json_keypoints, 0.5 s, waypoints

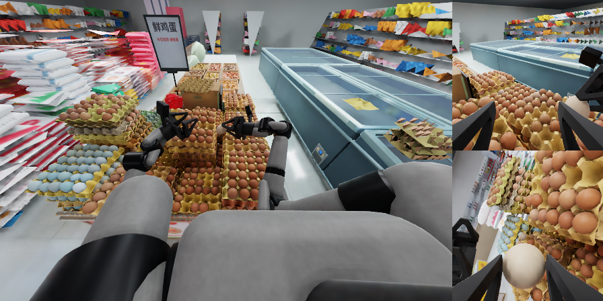R 548 65 392, 41 89 -21, 34 -36 -87, 41. L 525 211 455, 75 -65 10, -65 -76 -6, 59. Base. Camera 62 62 738, 70 0 -72, 1 -100 1
{"right": {"points": [499.0, -41.9, 417.9, 537.6, 75.7, 418.6, 558.2, 53.6, 366.1]}, "left": {"points": [434.6, 289.0, 443.4, 499.6, 181.0, 453.1, 550.8, 241.3, 457.8]}, "base": [0.0, 0.0, 0.000]}

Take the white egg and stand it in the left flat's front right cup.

{"right": {"points": [491.4, -15.4, 403.2, 516.2, 96.6, 448.0, 536.9, 98.8, 396.3]}, "left": {"points": [438.0, 307.8, 418.2, 472.9, 188.0, 438.8, 535.9, 235.2, 452.0]}, "base": [-0.1, 0.0, 0.000]}
